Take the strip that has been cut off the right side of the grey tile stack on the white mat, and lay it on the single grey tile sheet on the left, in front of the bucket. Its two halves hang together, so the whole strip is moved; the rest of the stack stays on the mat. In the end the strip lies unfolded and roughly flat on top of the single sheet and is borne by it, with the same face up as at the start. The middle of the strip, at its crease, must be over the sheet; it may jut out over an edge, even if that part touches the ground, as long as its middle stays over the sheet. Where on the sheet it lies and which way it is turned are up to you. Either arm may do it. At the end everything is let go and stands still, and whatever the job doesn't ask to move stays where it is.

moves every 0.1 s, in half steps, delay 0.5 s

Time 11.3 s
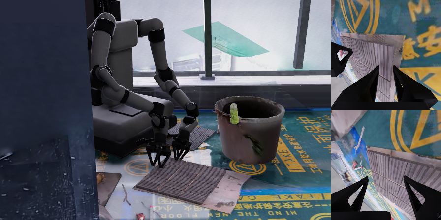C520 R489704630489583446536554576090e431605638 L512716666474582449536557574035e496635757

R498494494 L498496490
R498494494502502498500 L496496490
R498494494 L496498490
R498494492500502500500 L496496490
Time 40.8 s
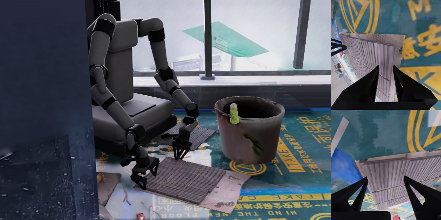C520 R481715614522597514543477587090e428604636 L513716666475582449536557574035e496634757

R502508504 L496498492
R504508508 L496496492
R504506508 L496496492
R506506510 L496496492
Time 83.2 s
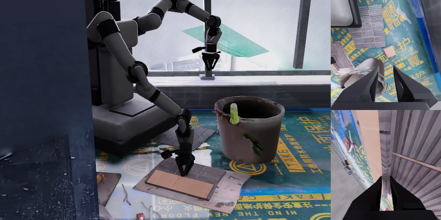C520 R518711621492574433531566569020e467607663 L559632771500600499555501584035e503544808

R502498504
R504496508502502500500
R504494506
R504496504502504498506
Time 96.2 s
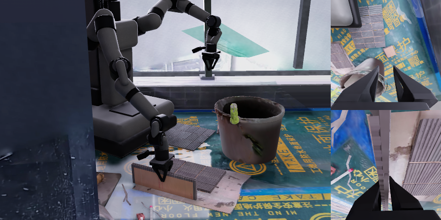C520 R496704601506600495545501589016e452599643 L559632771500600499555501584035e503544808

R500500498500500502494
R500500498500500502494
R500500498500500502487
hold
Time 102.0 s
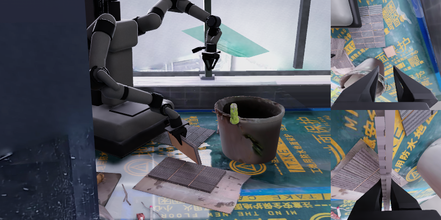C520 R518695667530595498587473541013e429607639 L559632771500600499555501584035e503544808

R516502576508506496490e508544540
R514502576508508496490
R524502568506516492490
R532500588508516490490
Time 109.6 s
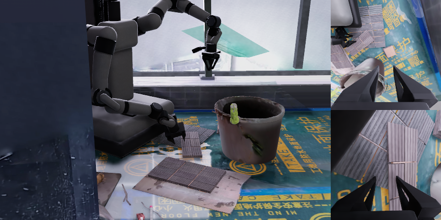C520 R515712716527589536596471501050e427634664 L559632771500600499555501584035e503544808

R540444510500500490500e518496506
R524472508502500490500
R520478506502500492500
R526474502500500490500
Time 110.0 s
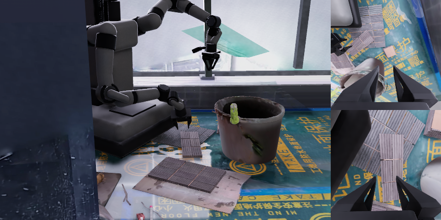C520 R520692715511595530599488499050e435630661 L559632771500600499555501584035e503544808

R526472504500500490500
R522478502500500492500
R518480502502500494500
R512488502
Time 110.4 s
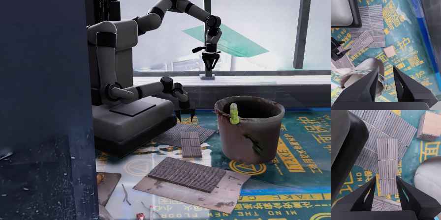C520 R523685716510595529599490499050e439628661 L559632771500600499555501584035e503544808

R506494500
R502496502
hold
hold
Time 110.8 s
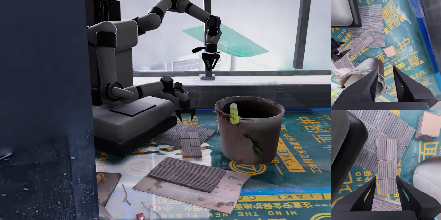C520 R524684716511595529599488499050e439628661 L559632771500600499555501584035e503544808

hold
hold
hold
hold
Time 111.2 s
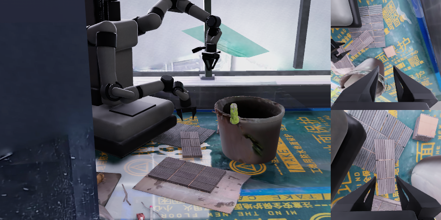C520 R525683716513595529599487499050e439628661 L559632771500600499555501584035e503544808

hold
hold
hold
hold
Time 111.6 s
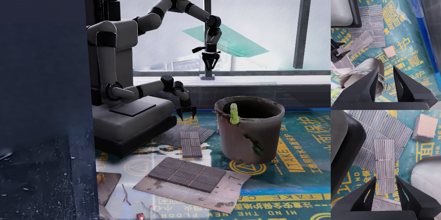C520 R525683716513595529599487499051e439628661 L559632771500600499555501584035e503544808

hold
hold
hold
hold
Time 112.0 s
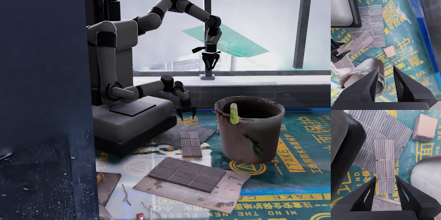C520 R525683716513595529599487499051e439628661 L559632771500600499555501584035e503544808

done
